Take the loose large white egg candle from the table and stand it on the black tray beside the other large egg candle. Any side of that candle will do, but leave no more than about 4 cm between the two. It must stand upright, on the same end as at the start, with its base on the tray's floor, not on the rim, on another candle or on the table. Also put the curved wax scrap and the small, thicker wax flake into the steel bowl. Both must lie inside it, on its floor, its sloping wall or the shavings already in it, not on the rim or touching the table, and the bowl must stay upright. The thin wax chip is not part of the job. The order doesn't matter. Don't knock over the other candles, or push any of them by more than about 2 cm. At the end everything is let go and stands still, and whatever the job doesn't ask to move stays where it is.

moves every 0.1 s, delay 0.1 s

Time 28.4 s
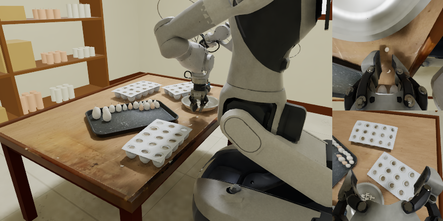C524 R526573609422553533540501592127e637573552 L541629530499600500589501454021e505531467

L500509499
L501506500
L501506500
L501507500
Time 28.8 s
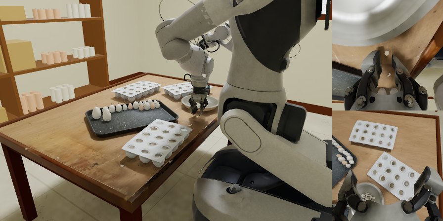C524 R526573609422553533540501592127e637573552 L540632529499600500589501454021e506533467

L501505500
L501505500
L501506500
L500504499
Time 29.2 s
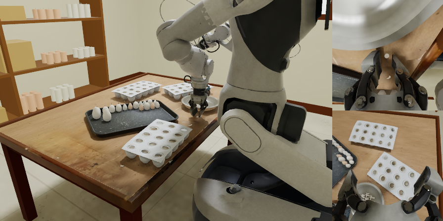C524 R526573609422553533540501592127e637573552 L540633530499600500589501454021e507533468

L501503499
L501503499
L500503499
L500503499
L500503498
L500503498
L501503499
L501503499
L500503499
L500503498
L500503498
L501503499
L501503499500500499494
L500503498500500499494
L500503499500500500489
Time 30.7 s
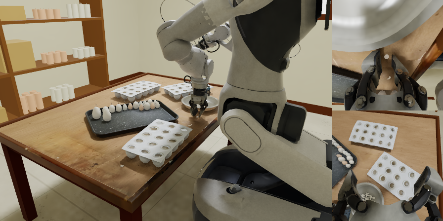C524 R526573609422553533540501592127e637573552 L541634530500600500589500454017e507533468

L499503499500500501491
L498502498499500501493
L498502498499500500495
L498502498499500500495
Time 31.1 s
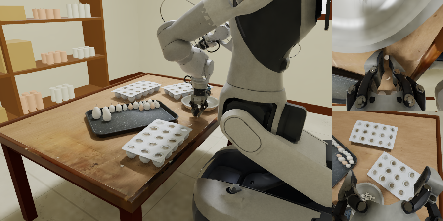C524 R526573609422553533540501592127e637573552 L541634530500600500588500453008e507534468

L498502498500500500495
L498494498500500501504
L498486498
L500480500
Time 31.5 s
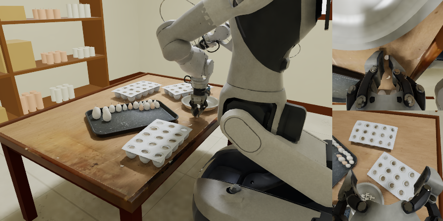C524 R526573609422553533540501592127e637573552 L541632529500600500588500453008e506533467

L500479502
L500487502
L500495502
hold
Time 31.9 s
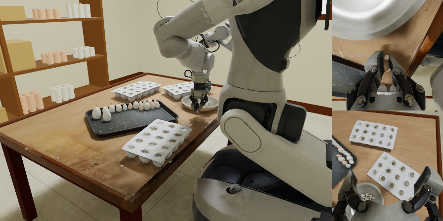C524 R526573609422553533540501592127e637573552 L541626529500600500588500453008e504530467

hold
L502491508
L504482517
L507485530
L508493536
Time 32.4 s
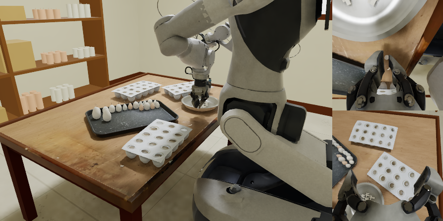C524 R526573609422553533540501592127e637573552 L542622535500600500589500454008e506530471

L509497537
L505498524
L504502521e511494521
L504505522e514495523
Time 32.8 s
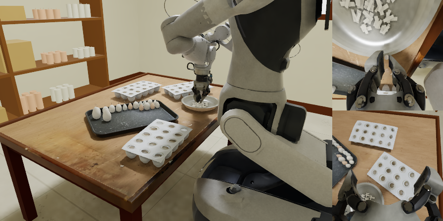C524 R526573609422553533540501592127e637573552 L546622546500600500589499454008e512529481

L504505525
L503505519
L503504512
L502506506
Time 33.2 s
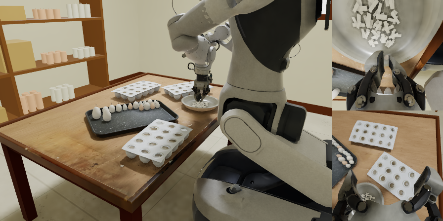C524 R526573609422553533540501592127e637573552 L547623554499600500589501453008e516529487

L502509503
L502510502
L501509501
L501508501
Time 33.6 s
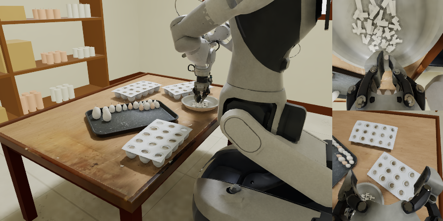C524 R526573609422553533540501592127e637573552 L547626555500600500589500454008e519530488

L501508501
L501508501
L501506500
L501503500500500500516
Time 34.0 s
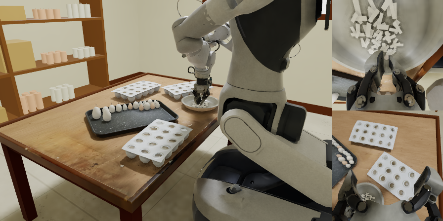C524 R526573609422553533540501592127e637573552 L547629555499600500589500454008e520531489

L501501500500500499516
L500501500500500500512
hold
hold
